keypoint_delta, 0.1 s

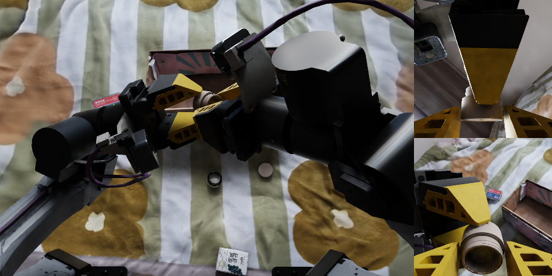R 14 429 219, -66 58 48, 69 21 70, 33. L -5 439 226, 92 -38 4, 33 75 -57, 32. Camera 865, 1 93 38, 100 -1 0

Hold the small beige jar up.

R500500500486496486514504514 L500501501490477518512525481
